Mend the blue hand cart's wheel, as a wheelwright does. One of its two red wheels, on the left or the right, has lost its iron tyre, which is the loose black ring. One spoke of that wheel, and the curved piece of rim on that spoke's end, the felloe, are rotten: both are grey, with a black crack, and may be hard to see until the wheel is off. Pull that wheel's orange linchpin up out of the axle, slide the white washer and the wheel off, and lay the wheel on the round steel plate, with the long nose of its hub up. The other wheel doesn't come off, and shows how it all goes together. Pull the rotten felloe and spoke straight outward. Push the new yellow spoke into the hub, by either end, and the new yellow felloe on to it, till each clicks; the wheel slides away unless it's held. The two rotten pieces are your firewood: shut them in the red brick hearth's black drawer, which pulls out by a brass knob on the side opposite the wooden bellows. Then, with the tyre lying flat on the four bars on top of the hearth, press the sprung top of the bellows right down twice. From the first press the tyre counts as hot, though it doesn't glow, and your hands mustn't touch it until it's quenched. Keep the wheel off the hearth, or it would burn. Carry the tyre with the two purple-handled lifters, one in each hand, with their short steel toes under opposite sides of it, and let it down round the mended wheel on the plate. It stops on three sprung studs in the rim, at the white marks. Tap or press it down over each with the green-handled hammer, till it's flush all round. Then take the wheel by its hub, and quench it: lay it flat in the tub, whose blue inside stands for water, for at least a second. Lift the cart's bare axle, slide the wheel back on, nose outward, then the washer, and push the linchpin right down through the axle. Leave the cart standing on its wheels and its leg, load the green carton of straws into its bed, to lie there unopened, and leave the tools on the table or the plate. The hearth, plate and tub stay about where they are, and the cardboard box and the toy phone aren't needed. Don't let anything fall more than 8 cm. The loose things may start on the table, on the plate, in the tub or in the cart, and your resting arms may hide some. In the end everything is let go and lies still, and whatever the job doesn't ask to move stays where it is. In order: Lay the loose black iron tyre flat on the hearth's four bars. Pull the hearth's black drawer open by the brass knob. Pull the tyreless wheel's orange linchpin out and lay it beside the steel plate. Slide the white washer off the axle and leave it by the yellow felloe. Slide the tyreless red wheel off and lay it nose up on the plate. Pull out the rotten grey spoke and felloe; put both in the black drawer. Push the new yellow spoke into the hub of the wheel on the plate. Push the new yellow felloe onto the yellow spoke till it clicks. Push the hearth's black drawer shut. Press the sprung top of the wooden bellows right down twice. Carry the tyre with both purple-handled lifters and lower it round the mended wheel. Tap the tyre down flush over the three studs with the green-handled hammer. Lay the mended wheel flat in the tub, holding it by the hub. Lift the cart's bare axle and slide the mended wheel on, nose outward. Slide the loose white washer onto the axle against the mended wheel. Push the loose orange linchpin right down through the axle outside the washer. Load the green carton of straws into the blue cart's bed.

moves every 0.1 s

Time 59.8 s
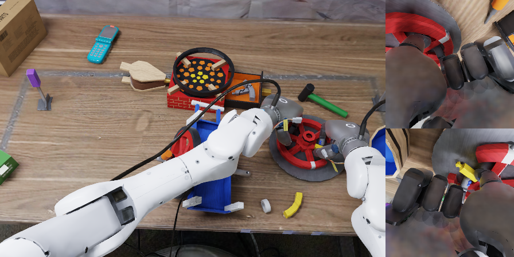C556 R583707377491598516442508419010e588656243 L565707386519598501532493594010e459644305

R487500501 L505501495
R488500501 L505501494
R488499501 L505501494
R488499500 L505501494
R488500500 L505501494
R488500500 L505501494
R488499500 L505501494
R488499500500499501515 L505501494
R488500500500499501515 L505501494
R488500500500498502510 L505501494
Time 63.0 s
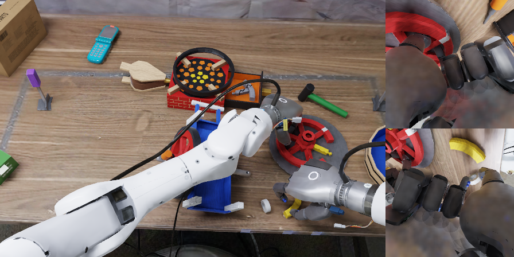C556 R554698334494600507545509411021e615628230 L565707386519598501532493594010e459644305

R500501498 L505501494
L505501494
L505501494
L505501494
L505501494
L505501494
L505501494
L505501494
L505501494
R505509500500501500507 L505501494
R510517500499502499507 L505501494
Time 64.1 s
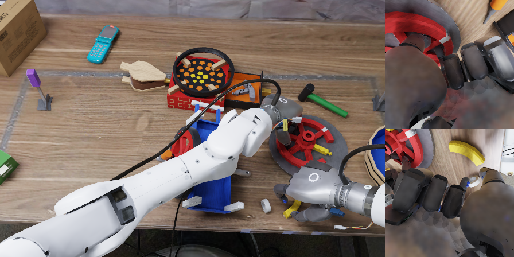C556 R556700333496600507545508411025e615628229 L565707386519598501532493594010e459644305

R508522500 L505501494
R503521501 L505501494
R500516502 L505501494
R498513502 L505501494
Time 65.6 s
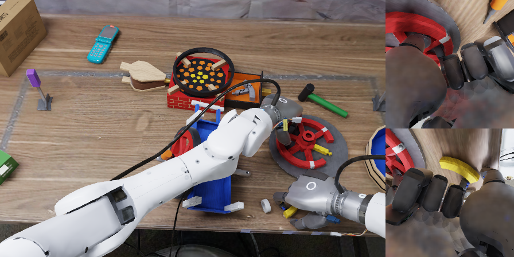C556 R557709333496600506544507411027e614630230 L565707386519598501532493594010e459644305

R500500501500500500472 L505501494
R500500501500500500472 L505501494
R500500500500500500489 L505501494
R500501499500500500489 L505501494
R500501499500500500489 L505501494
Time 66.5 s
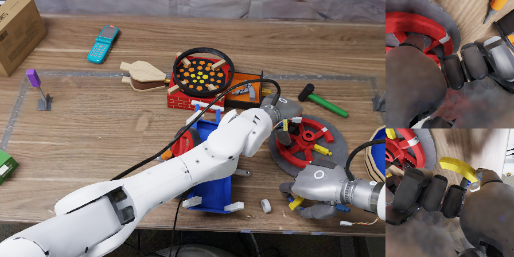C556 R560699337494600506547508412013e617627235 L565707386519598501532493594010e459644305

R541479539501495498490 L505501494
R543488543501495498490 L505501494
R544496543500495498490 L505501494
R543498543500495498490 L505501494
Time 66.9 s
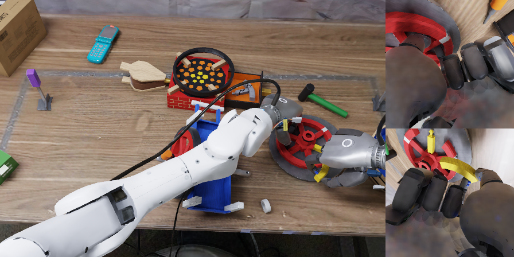C556 R576695352494600506553508416013e622621252 L565707386519598501532493594010e459644305

R541507541500495498490 L505501494
R536512539500496499490 L505501494
R523517529500497500490 L505501494
R513518522 L505501494
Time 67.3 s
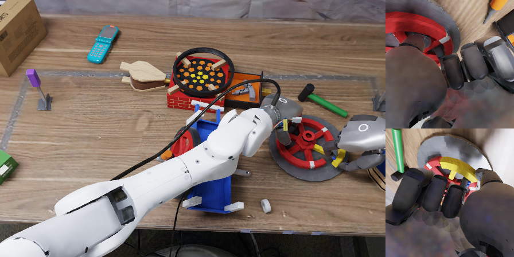C556 R590702364496600505558507419013e619622270 L565707386519598501532493594010e459644305

R504517511 L505501494
R500515504e499497509 L505501494
R499509500e501495504 L505501494
R503506497 L505501494
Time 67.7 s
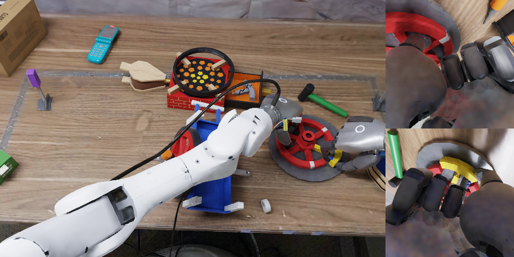C556 R590706366495600506558508419013e618622274 L565707386519598501532493594010e459644305

R502502498 L505501494
R501501499 L505501494
R501501498 L505501494
R501501498 L505501494
R501501499 L505501494
R502501498 L505501494
R502501498 L505501494
R502501498 L505501494
R501501498 L505501494
R501501498 L505501494
R501501499 L505501494
R501501499 L505501494
L505501494
L505501494
L505501494
L505501494
L505501494
L505501494
L505501494
L505501494
R497501501500501500490 L505501494
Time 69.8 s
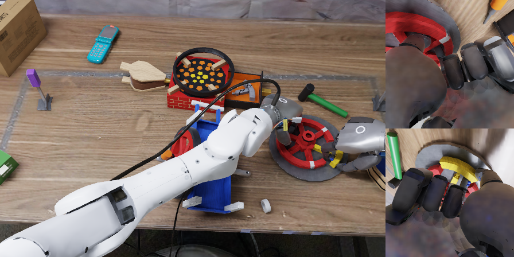C556 R590706365495600505558507419013e618622274 L565707386519598501532493594010e459644305

R495502502501503500490 L505501494
R493503502501503500490 L505501494
R494503500 L505501494
R495501501 L505501494
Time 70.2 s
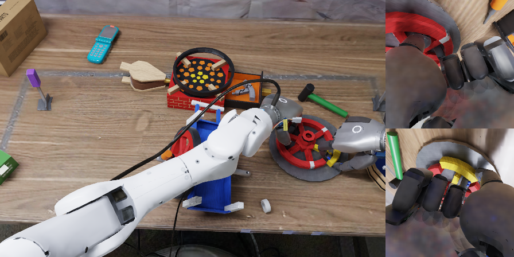C556 R589707366496600506556507417013e618623272 L565707386519598501532493594010e459644305

R494501502 L505501494
R493501503 L505501494
R493501504e501497503 L505501494
R493501505e501497504 L505501494
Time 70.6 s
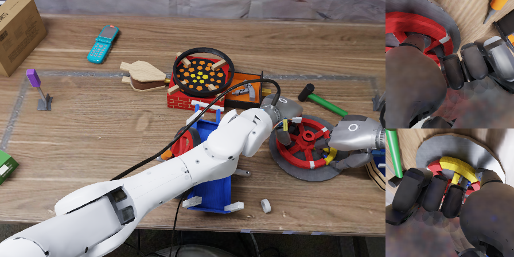C556 R587707368496600506555508417013e618623273 L565707386519598501532493594010e459644305

R495501504 L505501494
R494501504 L505501494
R493501503 L505501494
R500500500 L505501494
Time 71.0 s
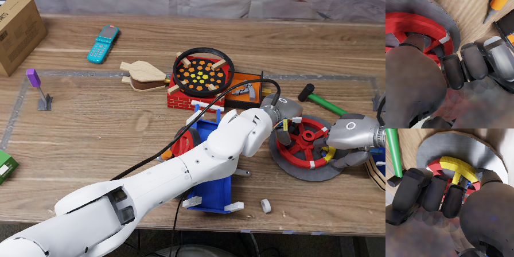C556 R586707369496600506556507417013e618622274 L565707386519598501532492594010e459644305

R500500500 L505501494
L505501493
L505501493
L505501494
R499500500500500499514 L505501494499501500519
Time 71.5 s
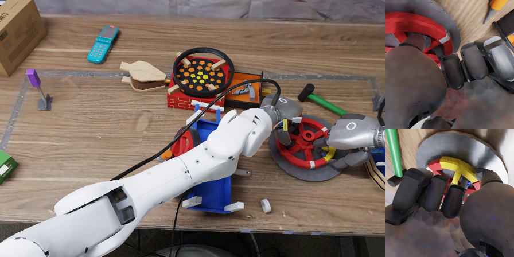C556 R586707369496600506556507417013e618622274 L565707386519598501532493595011e459644305

R499500500500500499512 L505501494499501500519
R500500500500500500508 L505501494500501500513
L505499495
L505499494
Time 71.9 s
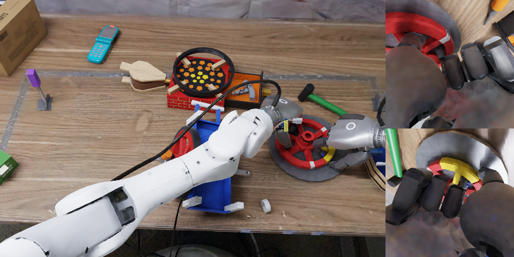C556 R586707368496600506556507417020e618622274 L565708386518598502532493595024e459644305

L505499495
L505499496
R500485501 L502484496
R500469501500501501500 L499469497
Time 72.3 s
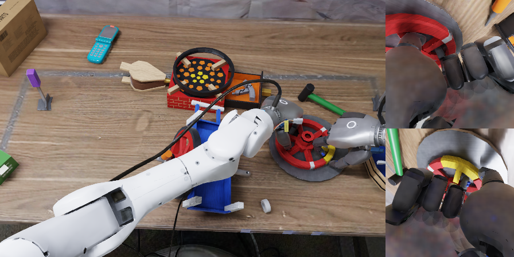C556 R586703369495600505555507417020e619622273 L564706384517599500532495594025e457644305

R497463513501509506500 L484458509501496498500
R494468522501517510500 L470455519501492497500
R491477528500520511500 L461459524501489497500
R488481531500521512500 L459463524501489497500
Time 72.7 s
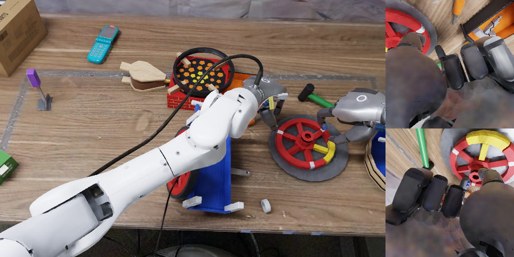C556 R583690379483598510532515406021e620621270 L550692391518598501521495598025e448645306

R483487539501521513500 L457469524501489497500
R479492544501520513500 L454473526501489497500
R476497549500518512500 L452480526501489497500
R475498553501516512500 L451485526500489497500
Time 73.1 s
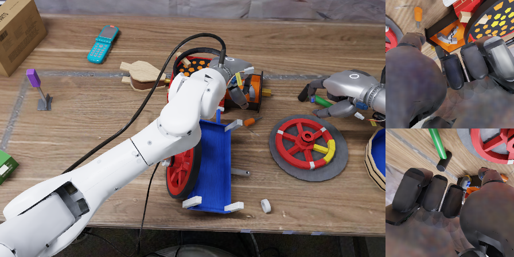C556 R577687398471594518502519402021e613631272 L531685401520598504505495600025e439645307

R475499554501515512500 L450490525500489498500
R476500554501516511500 L450491526500489498500
R476500555501516511500 L450492526500489497500
R474501555501515511500 L450491527500489498500
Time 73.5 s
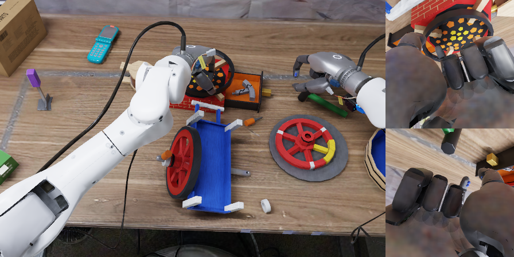C556 R569688420462588527476519405021e601639284 L510683412521598506489496599025e432644306

R477514549501512509500 L449491527500489498500
R479527543500509507500 L449491527500490498500
R482542530499505503500 L448492529501489498500
R482547521 L448493529501488498500
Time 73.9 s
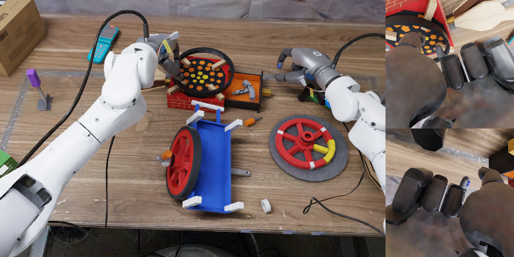C556 R562700435459585533465519408021e587640298 L489682422521597508474498597025e426642307

R474534512 L449497528501488498500
R465518507 L449499528501488498500
R459507505 L451502526500488498500
R458503505 L453503526500487498500
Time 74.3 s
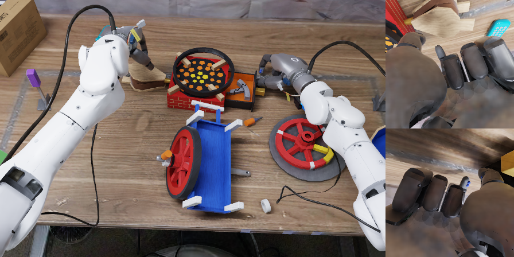C556 R550707439459585533464518408021e577639305 L468685433521597511458499591025e424640308

R459500505 L465507521500490498500
R461499505 L477511515500493498500
R469499504 L491513508501497499500
R476499503 L499513504
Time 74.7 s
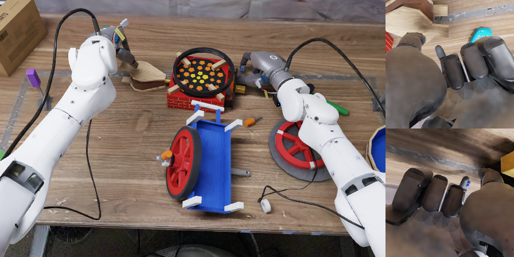C556 R537708441459585532464518408021e571639307 L458690438521597513450499587025e425639310

R488499501 L505507501
R495499500 L505502500
R498500500 L505496502
L504496502
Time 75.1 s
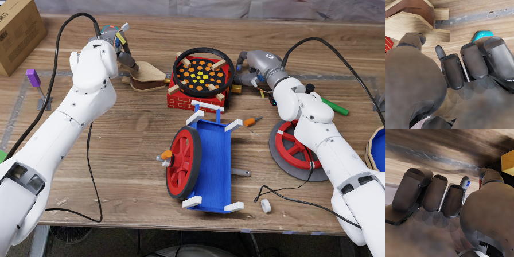C556 R535707441459585533464518408021e570639308 L459692437521597513450499587025e426639310

L504496502
R498500500 L504496502
R498500500 L504496502
L505496502
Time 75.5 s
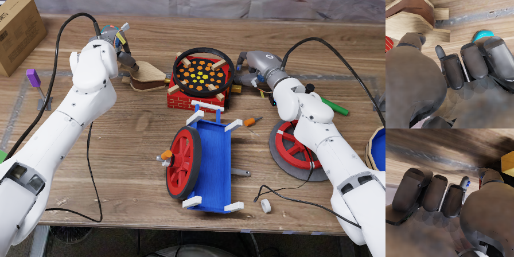C556 R535707441459585532464518408021e570639308 L459692438521597513450499587025e426639310

L504496502
L503497501
L502497501
L502497501
L502498501
L501498501
L501498501
L501498501
L501498501
L501498501
L501498501
R497499500 L501499501500500500474
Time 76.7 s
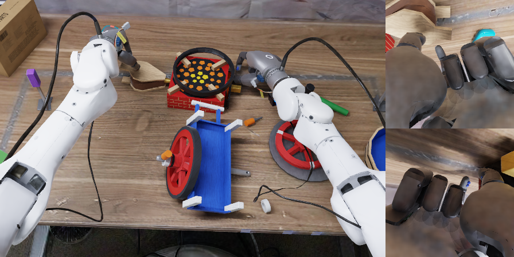C556 R535707441459585532464518408021e569639308 L460691438522597513450499587014e426639310

R494499500500500501500 L501500500500500500474
R494499500 L500500500
R495500500
R496500501
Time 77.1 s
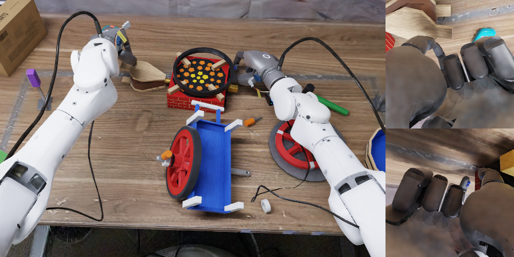C556 R533707441458585532464517408021e569639308 L460691438522597513450499587000e426639310

R495500501
R500500500 L500500500
hold
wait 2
R510500499
